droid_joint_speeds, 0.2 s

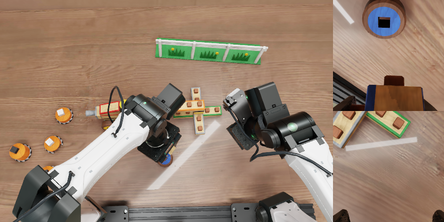R joints 19 65 56 -62 -2 -18, 234 -168 167, 34 12 -93, 59 -80 11, 58. L joints -41 89 68 -67 16 -95, 175 34 127, -18 -25 -95, 80 -60 1, 43. Camera 20 38 903, 33 -1 -94, -2 -100 0

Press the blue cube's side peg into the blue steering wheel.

[0.00, 0.00, 0.00, 0.00, 0.00, 0.00, 0.38, 0.08, 0.04, -0.28, 0.31, 0.14, 0.01, 1.00]
